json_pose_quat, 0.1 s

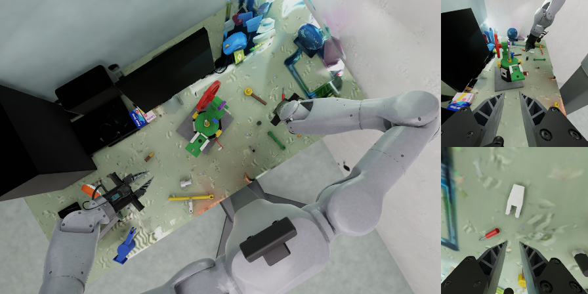R 314 -313 33, 31 -11 -95, -35 91 -22, 18. L 314 233 251, 17 -80 -58, -98 -21 0, 22. Camera 247 5 1154, 4 -2 -100, -50 -87 0
{"right": {"position": [0.314, -0.313, 0.033], "rotation": [0.142, -0.195, 0.967, -0.084], "gripper": 0.018}, "left": {"position": [0.314, 0.233, 0.251], "rotation": [0.292, 0.690, -0.558, 0.357], "gripper": 0.022}}

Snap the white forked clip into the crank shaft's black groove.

{"right": {"position": [0.299, -0.334, 0.034], "rotation": [0.070, -0.143, 0.986, -0.057]}, "left": {"rotation": [0.292, 0.691, -0.557, 0.357], "gripper": 0.023}}
